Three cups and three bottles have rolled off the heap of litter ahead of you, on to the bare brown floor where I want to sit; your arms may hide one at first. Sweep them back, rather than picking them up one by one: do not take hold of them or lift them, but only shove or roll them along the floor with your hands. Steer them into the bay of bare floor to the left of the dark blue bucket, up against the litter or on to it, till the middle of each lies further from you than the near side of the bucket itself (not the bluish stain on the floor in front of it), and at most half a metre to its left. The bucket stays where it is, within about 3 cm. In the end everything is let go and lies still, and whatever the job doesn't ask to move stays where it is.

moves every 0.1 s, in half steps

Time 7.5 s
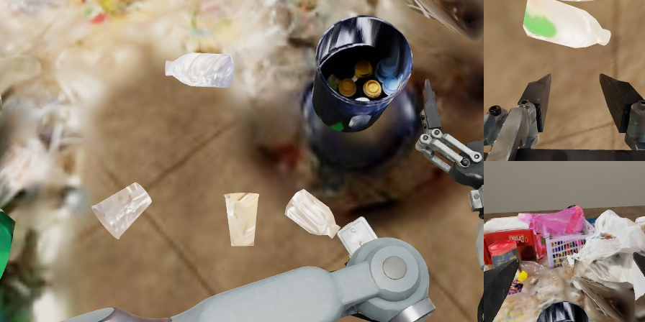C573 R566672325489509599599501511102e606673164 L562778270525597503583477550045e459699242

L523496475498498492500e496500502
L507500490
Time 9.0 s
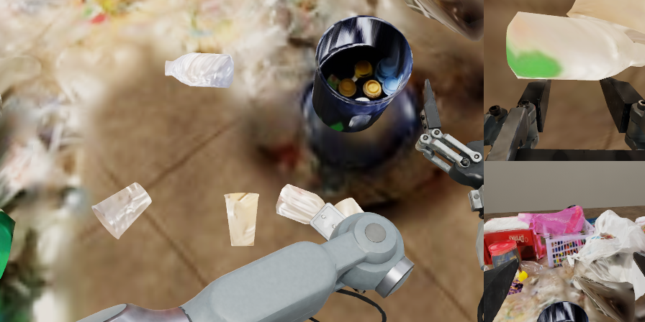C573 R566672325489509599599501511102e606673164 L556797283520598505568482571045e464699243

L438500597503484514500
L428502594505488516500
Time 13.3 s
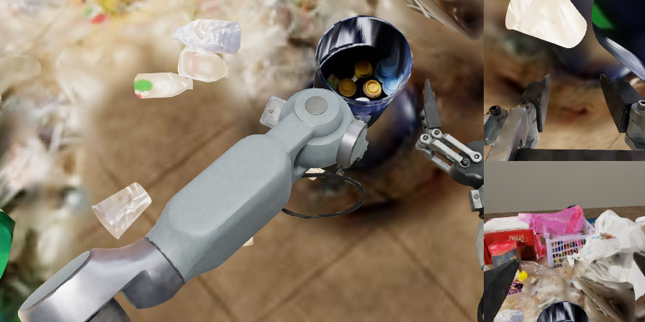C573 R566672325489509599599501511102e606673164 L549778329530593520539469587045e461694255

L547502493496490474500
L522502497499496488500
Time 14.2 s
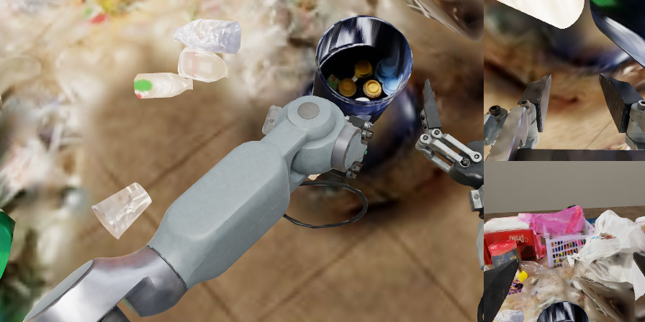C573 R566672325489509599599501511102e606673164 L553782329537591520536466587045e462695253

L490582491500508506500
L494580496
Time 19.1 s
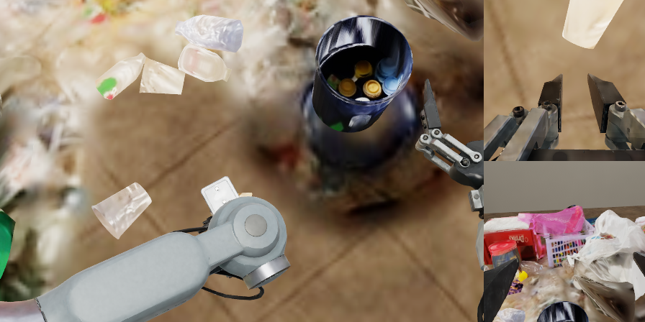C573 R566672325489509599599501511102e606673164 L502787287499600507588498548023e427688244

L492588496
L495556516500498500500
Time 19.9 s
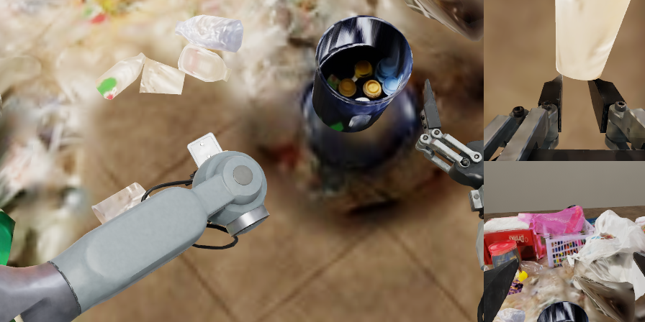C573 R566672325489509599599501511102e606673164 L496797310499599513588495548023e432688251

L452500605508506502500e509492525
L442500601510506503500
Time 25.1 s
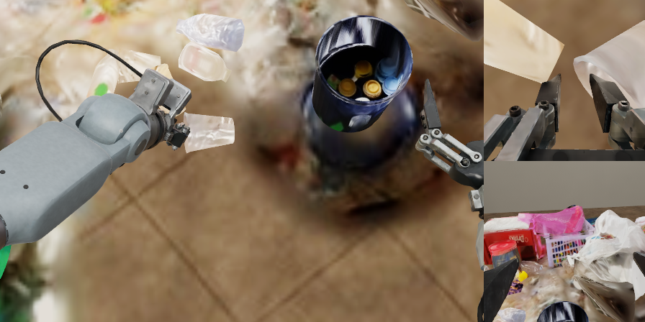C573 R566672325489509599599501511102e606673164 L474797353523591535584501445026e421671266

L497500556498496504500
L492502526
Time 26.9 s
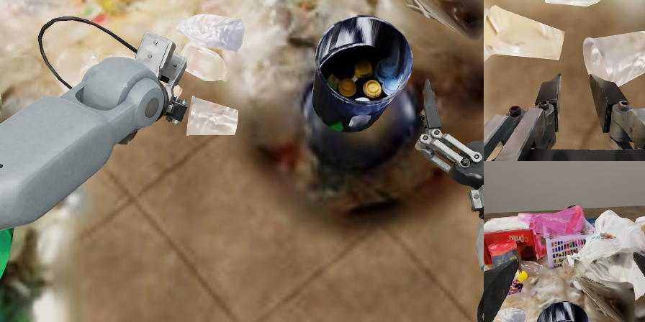C573 R566672325489509599599501511102e606673164 L473779351508595531594504465026e417668266

L602498436482438503500e570554508
L591496447488438499500e570552502
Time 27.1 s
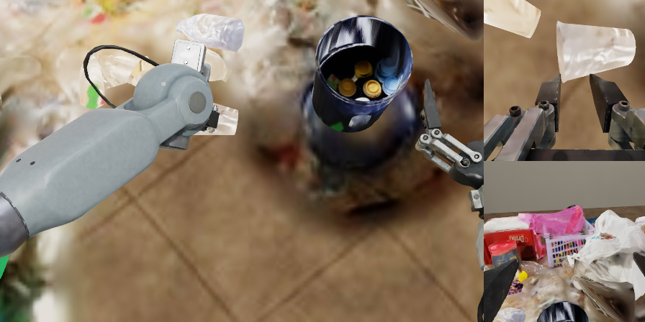C573 R566672325489509599599501511102e606673164 L482779344500596526599503488026e424673266

L568498464494458496500
L544500475496476494500
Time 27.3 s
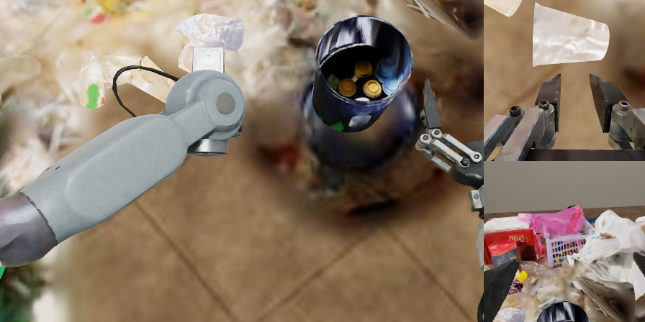C573 R566672325489509599599501511102e606673164 L488779341498597525600502500026e428676266

L517500487498488498500
L512498495e502494508
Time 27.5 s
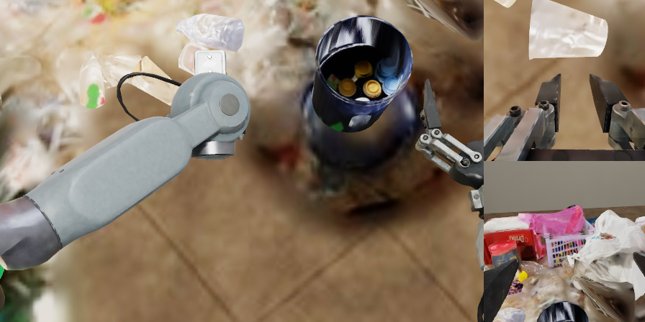C573 R566672325489509599599501511102e606673164 L490779339498597524600501504026e429677266

L508498500e499492510
L502498502
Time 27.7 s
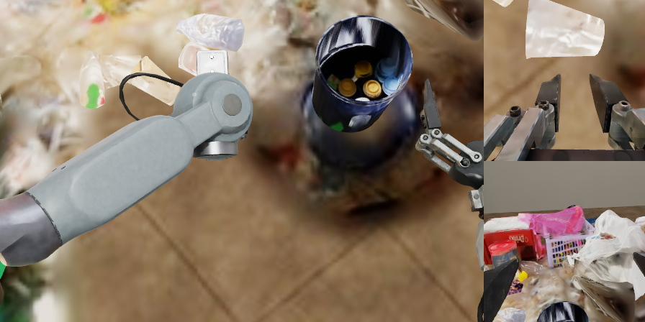C573 R566672325489509599599501511102e606673164 L490779339498597524600501504026e429676267

hold
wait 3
L498534498
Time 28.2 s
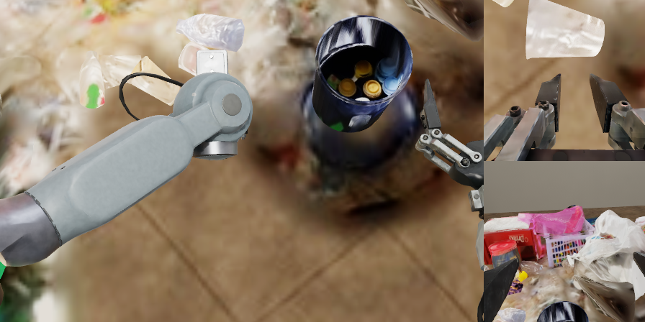C573 R566672325489509599599501511102e606673164 L490780340498597525600501504026e430677267

L496570494
L491590487
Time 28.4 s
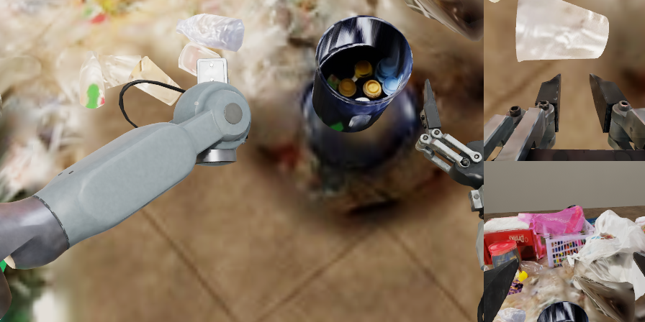C573 R566672325489509599599501511102e606673164 L490785340499597525600500503026e431678266

L492590492
L489558519500496500500
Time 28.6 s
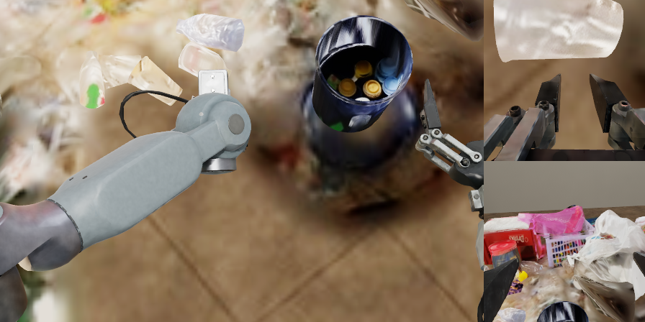C573 R566672325489509599599501511102e606673164 L490795339499597524600500504026e435680266

L484528541504492500500
L471504580510490501500
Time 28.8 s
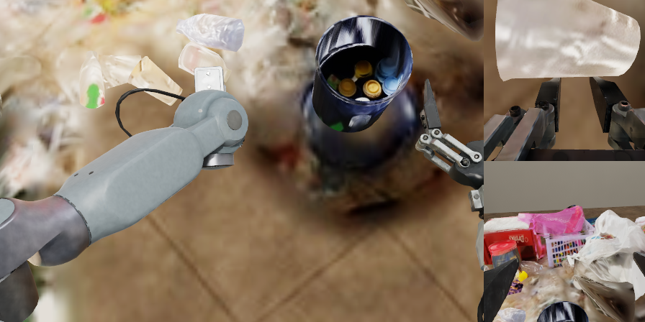C573 R566672325489509599599501511102e606673164 L489798345499596526600500506026e438680268

L470500598512492499500e532482538
L469496584512494501500e522482533
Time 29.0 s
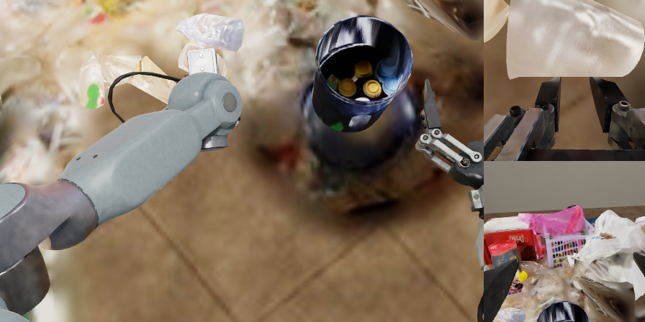C573 R566672325489509599599501511102e606673164 L488797352500595530600498508026e440679271

L471496556510496505500
L488500525
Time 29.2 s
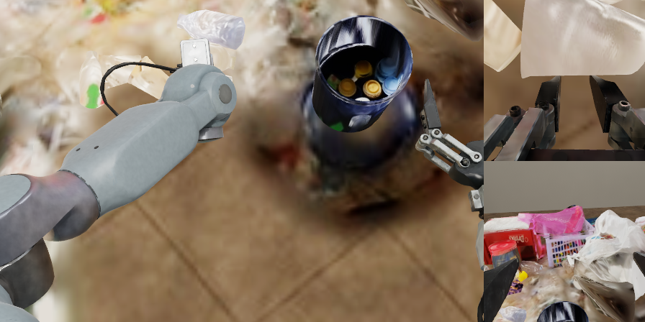C573 R566672325489509599599501511102e606673164 L484797359498594533599499510026e442677273

L497500510
hold
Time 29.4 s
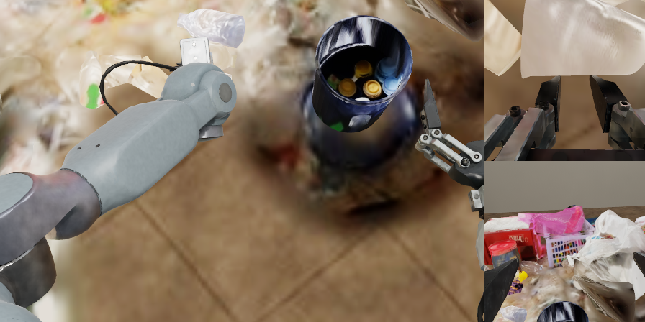C573 R566672325489509599599501511102e606673164 L484797359497594534599499510026e442677273

hold
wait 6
L505480484502500500500
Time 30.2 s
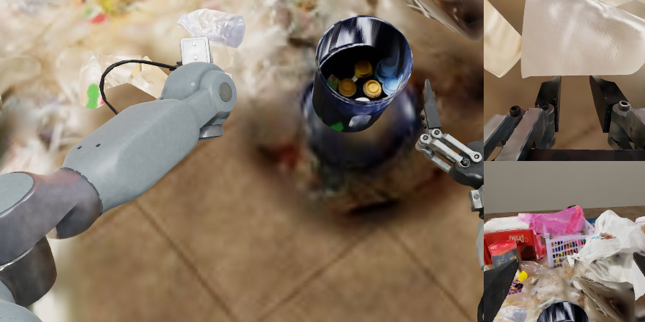C573 R566672325489509599599501511102e606673164 L484796359497594534599500510026e441677273

L510462469504500500500
L522442441504502498515
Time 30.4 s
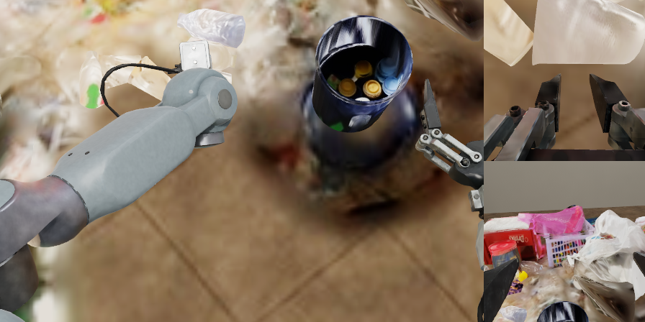C573 R566672325489509599599501511102e606673164 L483792355495593536599501511029e436677270

L529428424506504498515
L533424410508504498540
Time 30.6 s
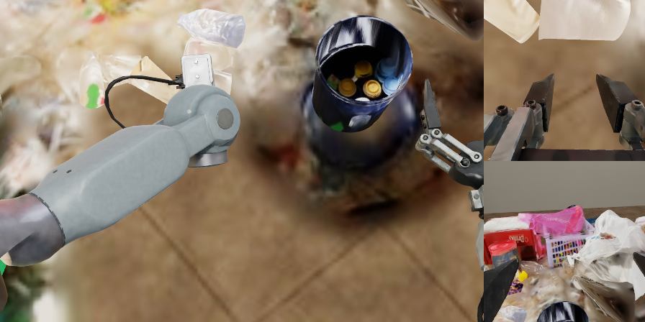C573 R566672325489509599599501511102e606673164 L484786350495593538599501510039e430677267

L536426402506504498540
L534434396504504498540
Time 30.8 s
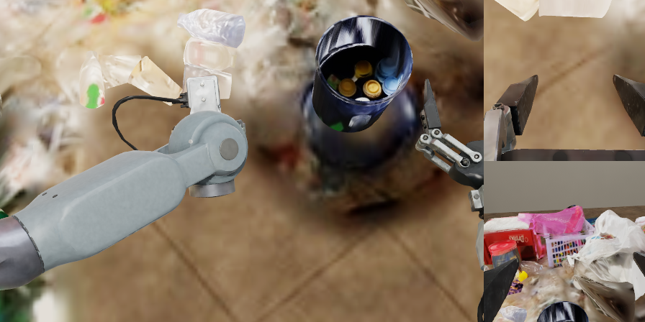C573 R566672325489509599599501511102e606673164 L486779341495591540600502510068e424677262

L530440394506504498533e459512440
L528454391504504498521e468516436
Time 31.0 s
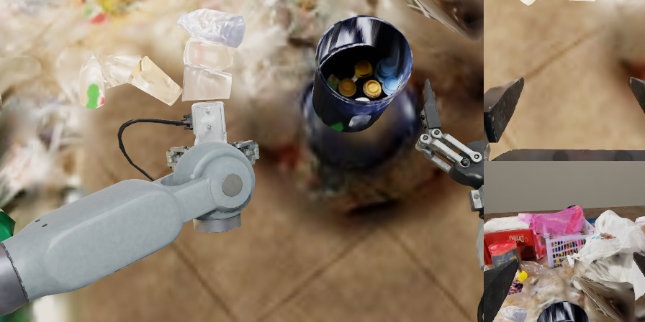C573 R566672325489509599599501511102e606673164 L489772328495590543600502509095e419678255

L529464389502502498510
L521474419
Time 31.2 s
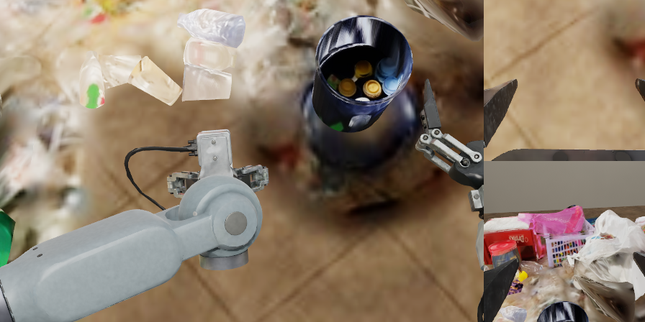C573 R566672325489509599599501511102e606673164 L491768318495590544600502508101e417679251

L518488437502504498500
L506494470
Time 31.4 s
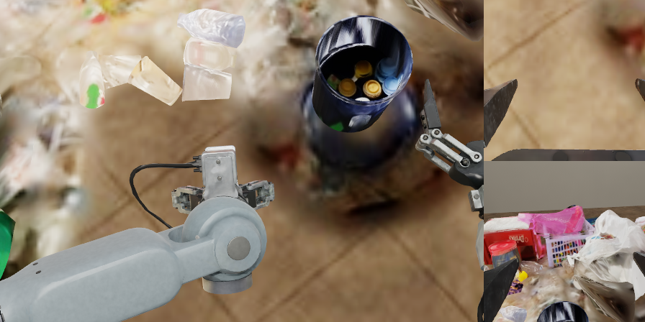C573 R566672325489509599599501511102e606673164 L493767314496589545600501507101e416679249

L501500484
hold
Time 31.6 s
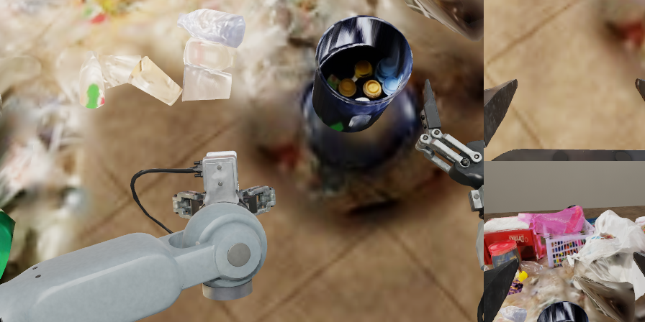C573 R566672325489509599599501511102e606673164 L493767313496589545600501507101e416679248

hold
hold
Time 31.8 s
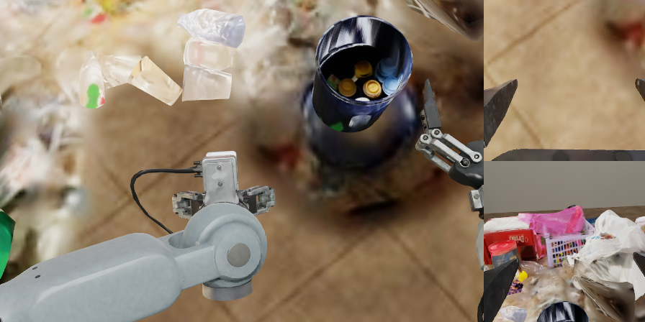C573 R566672325489509599599501511102e606673164 L493767313496589545600501507101e416679248

hold
hold
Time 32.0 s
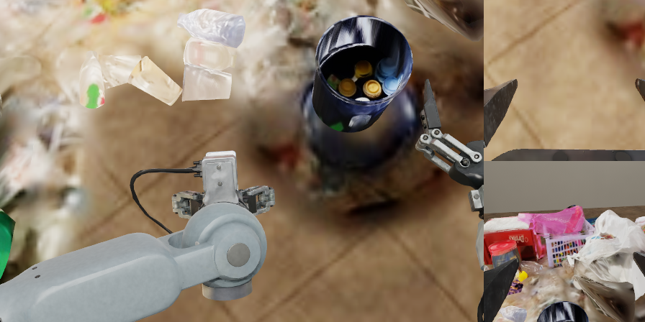C573 R566672325489509599599501511102e606673164 L493767313496589545600501507101e416679248

hold
hold
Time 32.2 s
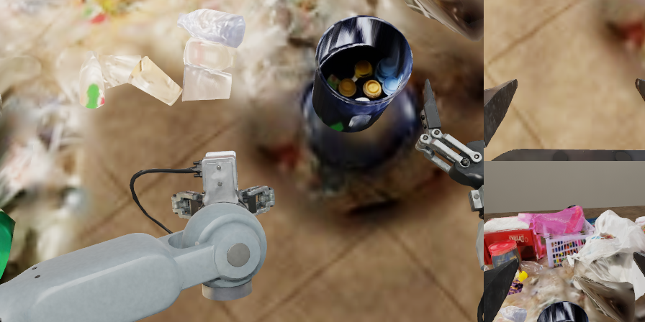C573 R566672325489509599599501511102e606673164 L492767313496589545600501507101e416679248

hold
hold
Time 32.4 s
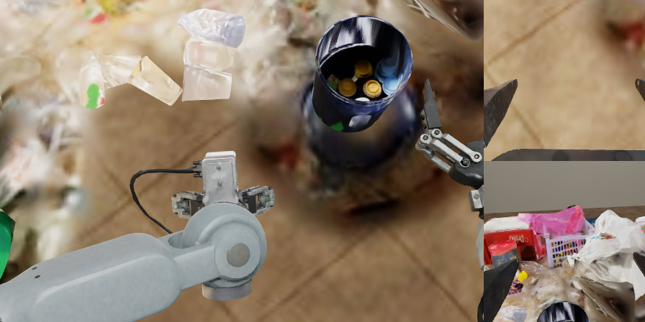C573 R566672325489509599599501511102e606673164 L492767313496589545600501507101e416679248

hold
hold
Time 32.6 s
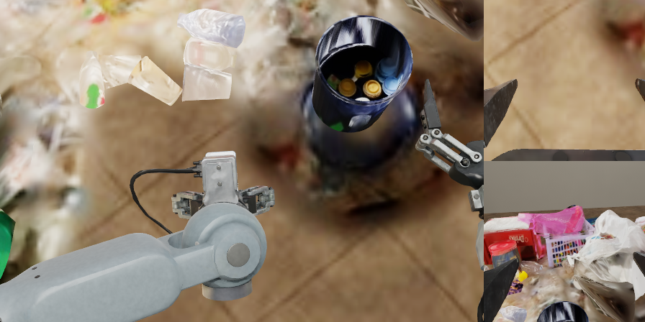C573 R566672325489509599599501511102e606673164 L492767313496589545600501507101e416679248

done
